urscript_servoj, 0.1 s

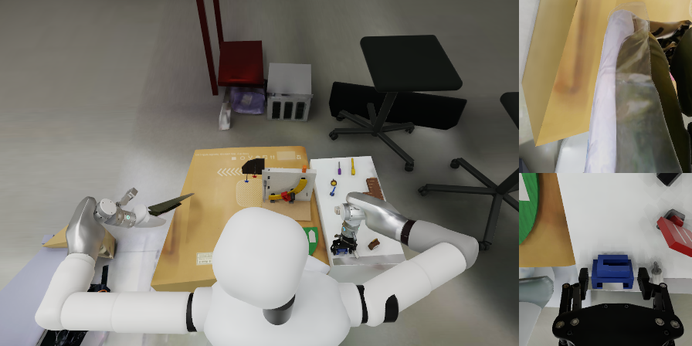R joints 80 65 -111 -106 11 38 63, 288 -299 25, -17 1 -99, 4 -100 -1, 57. L joints -38 85 55 -82 -31 0 -66, 384 417 113, 19 -48 -86, 19 -84 51, 70. Camera -160 33 1250, 56 -1 -83, -4 -100 -1
servoj([1.3915, 1.1303, -1.9451, -1.8573, 0.1864, 0.6625, 1.0976]) # right
rq_move(47) # right
servoj([-0.6557, 1.4779, 0.9519, -1.4320, -0.5474, 0.0067, -1.1524]) # left
rq_move(0) # left

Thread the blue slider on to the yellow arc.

servoj([1.3991, 0.9929, -1.9569, -1.6695, 0.2324, 0.6035, 1.2578]) # right
rq_move(45) # right
